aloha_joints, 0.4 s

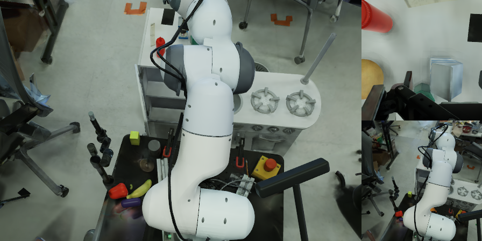R joints 3 50 8 -66 6 115 90, 747 161 70, -4 21 -98, 99 12 -2, 88. Camera -190 7 1106, 45 8 -89, 17 -98 0
[0.057, 0.881, 0.146, -1.153, 0.108, 2.015, 1.571, 1.00]

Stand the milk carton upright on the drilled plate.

[0.060, 0.891, 0.144, -1.160, 0.111, 2.036, 1.581, 1.00]
